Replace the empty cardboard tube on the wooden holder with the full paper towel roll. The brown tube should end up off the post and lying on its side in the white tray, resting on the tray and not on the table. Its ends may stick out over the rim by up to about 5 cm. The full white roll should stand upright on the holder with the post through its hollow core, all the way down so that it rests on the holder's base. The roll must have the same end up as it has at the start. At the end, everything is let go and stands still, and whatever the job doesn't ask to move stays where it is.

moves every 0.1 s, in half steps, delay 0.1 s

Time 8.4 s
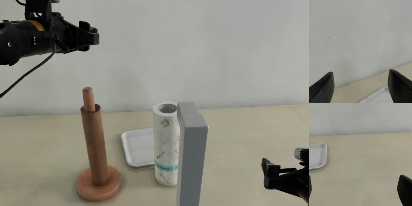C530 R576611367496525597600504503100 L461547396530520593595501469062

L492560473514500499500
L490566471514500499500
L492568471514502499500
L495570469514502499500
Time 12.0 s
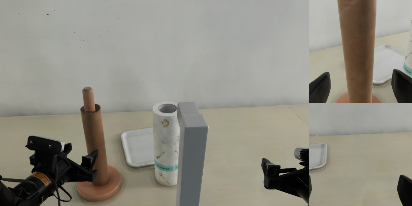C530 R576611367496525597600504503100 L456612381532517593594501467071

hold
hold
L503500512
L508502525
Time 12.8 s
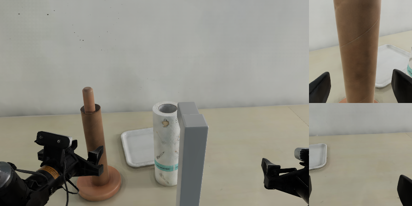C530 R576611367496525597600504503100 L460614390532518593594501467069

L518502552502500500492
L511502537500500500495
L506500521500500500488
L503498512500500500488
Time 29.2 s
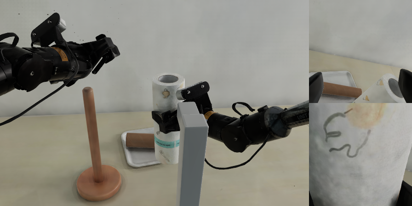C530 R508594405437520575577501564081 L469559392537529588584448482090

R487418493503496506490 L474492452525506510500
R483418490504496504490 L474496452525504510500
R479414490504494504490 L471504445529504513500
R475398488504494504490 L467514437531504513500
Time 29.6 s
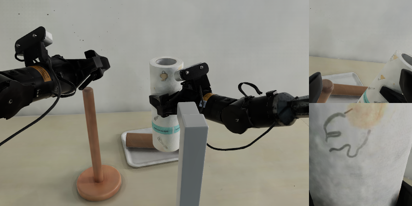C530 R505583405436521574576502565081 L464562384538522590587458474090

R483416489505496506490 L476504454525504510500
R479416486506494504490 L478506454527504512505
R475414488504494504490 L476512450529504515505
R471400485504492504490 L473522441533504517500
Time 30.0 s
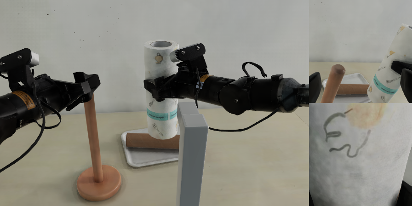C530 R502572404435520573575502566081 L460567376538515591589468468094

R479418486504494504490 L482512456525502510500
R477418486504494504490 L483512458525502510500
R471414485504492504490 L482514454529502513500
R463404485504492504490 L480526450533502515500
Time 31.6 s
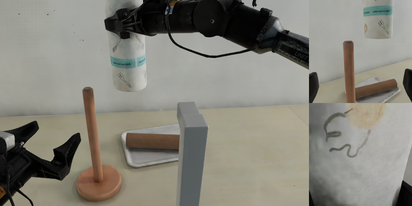C530 R482538401425519563565502576080 L452582358538492592592503462099

R483472487504496504490 L499490494506502497500
R483472487504496504490 L499490494506502497500
R483470489504496504490 L498490496506502497500
R485470489504496504490 L499490494506502497500
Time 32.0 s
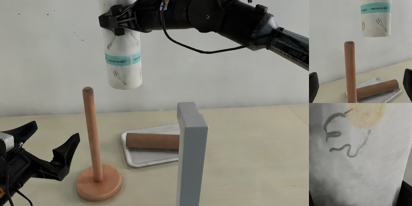C530 R479536400424519562564502577080 L452581358537491592593503463099

R489474489 L500492496504502496500
R495478490 L500494496
R497480490 L500496498
R499480490
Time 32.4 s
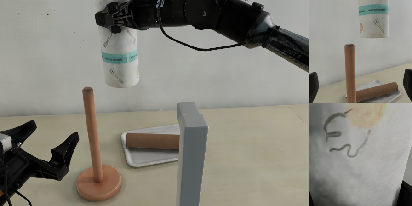C530 R478535400424519562563502577080 L452580357538489592593502462099

R499480490
R499480490
R499482492
R501484494
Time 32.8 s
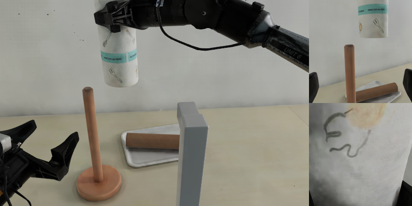C530 R477534399423518561563502578080 L452580357538489592593502462099

R502488496
R502492498
R502494498
R502494498
R502494498
R502496500
hold
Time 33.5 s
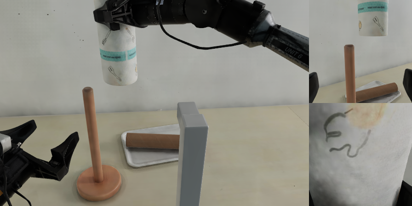C530 R477533399423518561563502578080 L452580357538489592593502462099

hold
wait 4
R488500497498498500490
R476500494498496500490
R451502490498492500490
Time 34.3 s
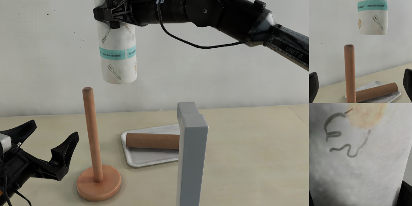C530 R477531398422515561562502578080 L452580357538489592593502462099

R427514488496488498490
R419522489496488496490
R421526489495488494490
R434528492495490494490
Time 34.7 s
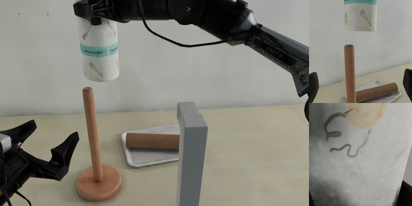C530 R465530396418514555556502583080 L452580357538489592593502462099

R448526494497492494490
R466532497497496494490
R478540500497498494490
R486550503
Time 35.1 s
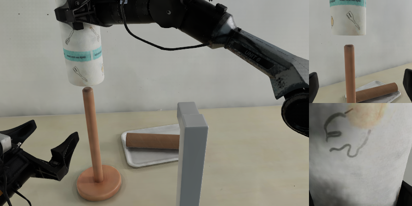C530 R458532394416515552553502585080 L452580357538489592593502462099

R490560505
R494570505
R496570504
R496576502
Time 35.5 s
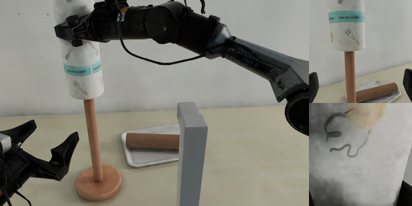C530 R457543394416518552553502585080 L452580357538489592593502462099

R496584502
R498568502
R498570502
R498576500
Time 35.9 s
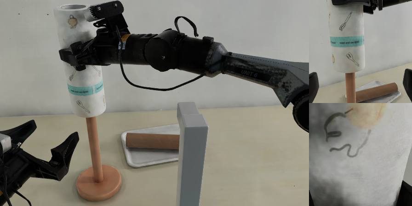C530 R457555395417518552554502584080 L452580357538489592593502462099

R498570500
R498578500
R498584502500500500490
R496580502
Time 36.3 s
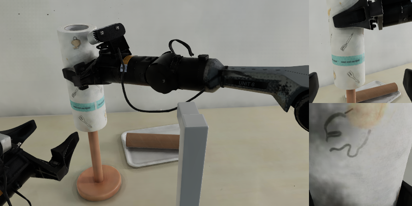C530 R457566395416516552553502585080 L452580357538489592593502462099

R496588504
R496596504
R496590502
R496596502
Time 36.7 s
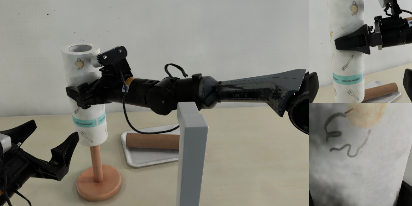C530 R457578395416516552553503585080 L452580357538489592593502462099

R496598502
R496590502
R496594502
R496594502
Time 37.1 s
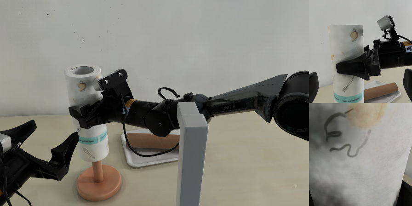C530 R456590395416516552553503584080 L452580357538489592593502462099

R498588500
R500582500498498496490
R500572500
R500562498
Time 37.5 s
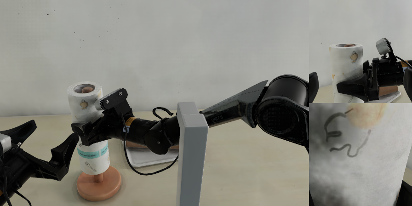C530 R456602395416516552553502585080 L452580357538489592593502462099

R500556496
R500548496
R500542498
R502540498
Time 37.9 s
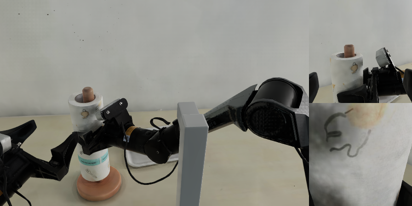C530 R456607395416515552553502585080 L452580357538489592593502462099

R502540498
R502542496
R502542496
R502538496
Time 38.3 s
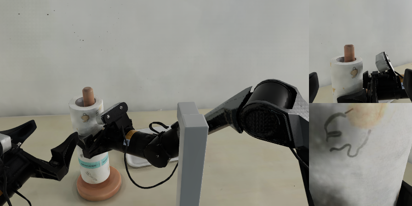C530 R456609395416515552553502585080 L452580357538489592593502462099

R502530496
R502526496
R502524496
R502524496
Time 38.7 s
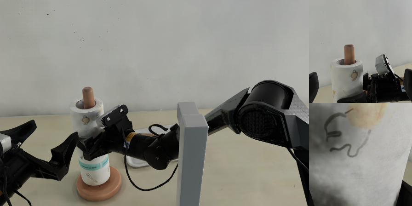C530 R456610396416515552553502585080 L452580357538489592593502462099

R502524496
R502520496
R502512498
R502506498
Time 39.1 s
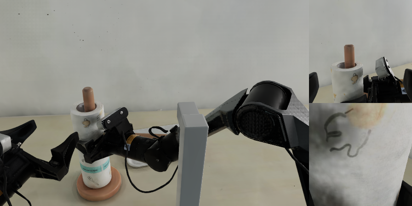C530 R456613395416517552553502585080 L452580357538489592593502462099

hold
hold
hold
hold
R500498500500500500521
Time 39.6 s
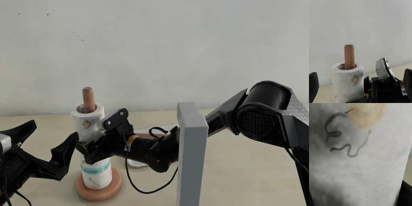C530 R456613395416517552553502585080 L452580357538489592593502462099

R500500500500500500521
R500500500500500500513
hold
hold
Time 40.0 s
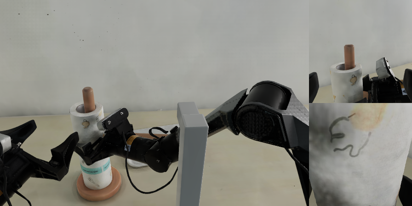C530 R456613395416517552553502585099 L452580357538489592593502462099

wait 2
R511498493
R521494488
R542482475
R557472467
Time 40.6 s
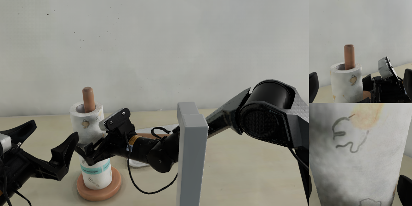C530 R459612393416518552553502585099 L452580357538489592593502462099

R553472468
R547470472
R540474475
R536476477
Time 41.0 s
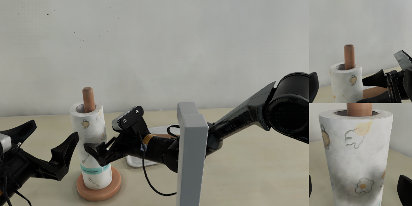C530 R467607388416517551553502585099 L452580357538489592593502462099

R530480480
R523486486
R519492490
R517496489
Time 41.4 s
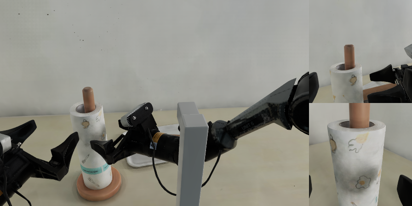C530 R471603385416516552553502585099 L452580357538489592593502462099

R517496489
R517498491
R517498491
R513500493
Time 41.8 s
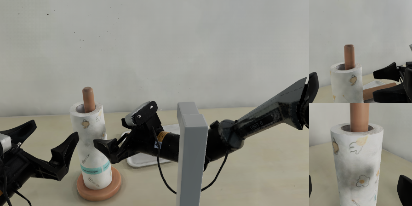C530 R474601384416515552552502585099 L452580357538489592593502462099

R508504495
R504506496
R504508498
R504508498
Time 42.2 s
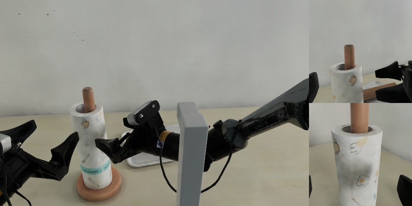C530 R475601384416516552552502585099 L452580357538489592593502462099

R504508498
R502506498
hold
hold
hold
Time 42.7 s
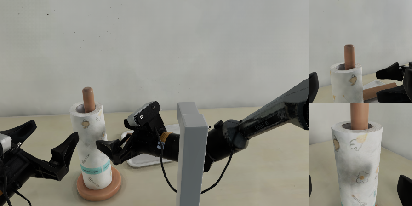C530 R475602383416517551552502585099 L452580357538489592593502462099

hold
hold
hold
hold
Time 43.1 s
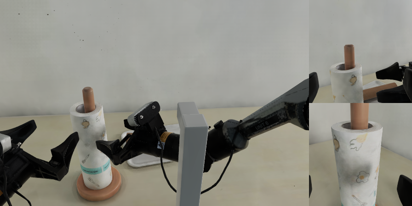C530 R475602383416517551552502585099 L452580357538489592593502462099

hold
hold
hold
hold
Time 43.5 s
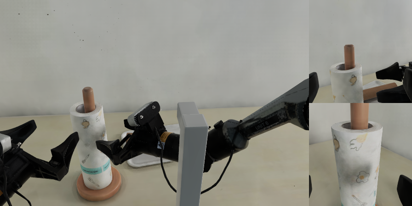C530 R475602383416517551552502585099 L452580357538489592593502462099

hold
hold
hold
hold
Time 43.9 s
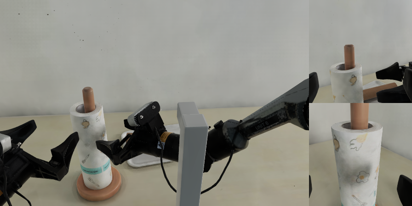C530 R475602383416517551552502585099 L452580357538489592593502462099

done
